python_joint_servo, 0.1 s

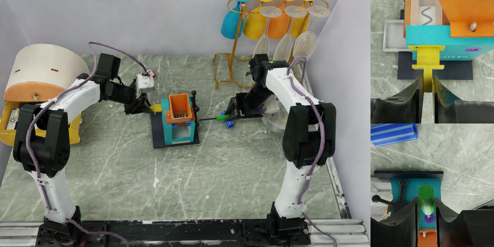R joints 6 113 90 -67 -16 88, 363 -186 111, -1 28 -96, -99 -13 -3, 15. L joints -15 109 79 -31 51 55, 388 87 124, 11 -84 -54, -99 -12 -1, 10. Camera -180 3 960, 52 -4 -85, -2 -100 3
right.servo_j([0.109, 1.965, 1.575, -1.166, -0.281, 1.538])
right.gripper.move(0.015)
left.servo_j([-0.264, 1.904, 1.383, -0.541, 0.885, 0.957])
left.gripper.move(0.010)

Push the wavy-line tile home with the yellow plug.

right.gripper.move(0.000)
left.servo_j([-0.275, 1.911, 1.391, -0.519, 0.895, 0.941])
left.gripper.move(0.000)
